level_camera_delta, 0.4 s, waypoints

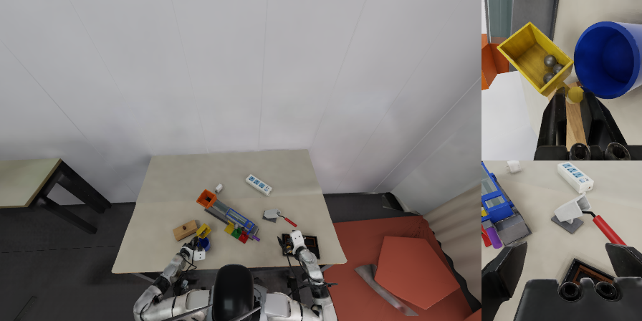R 195 961 330, -36 47 81, 92 1 40, 80. L -255 1022 334, 25 55 80, -11 83 -54, 13. Camera 1093, -2 76 65, 100 3 0

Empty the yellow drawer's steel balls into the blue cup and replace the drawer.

R500500500 L500497501501501500487
